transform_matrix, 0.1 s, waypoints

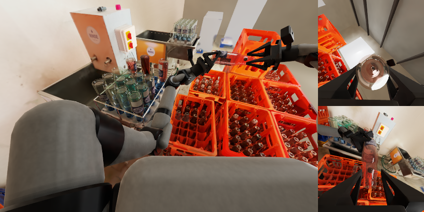R 554 -336 650, 45 81 -37, 87 -29 41, 48. L 599 -210 636, 32 -82 47, -59 21 78, 58. Base. Camera 62 63 871, 67 0 -74, 1 -100 1
right matrix: -0.224 0.866 0.446 0.554 0.504 -0.289 0.814 -0.336 0.834 0.407 -0.371 0.650; gripper: 0.048
left matrix: 0.739 -0.594 0.320 0.599 0.527 0.214 -0.822 -0.210 0.420 0.776 0.471 0.636; gripper: 0.058
base: 0.000 0.000 0.000

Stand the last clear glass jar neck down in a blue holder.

right matrix: -0.229 0.861 0.454 0.544 0.509 -0.291 0.810 -0.376 0.830 0.416 -0.372 0.650; gripper: 0.049
left matrix: 0.752 -0.582 0.310 0.609 0.462 0.129 -0.878 -0.200 0.471 0.803 0.366 0.646; gripper: 0.016
base: 0.000 0.000 -0.001
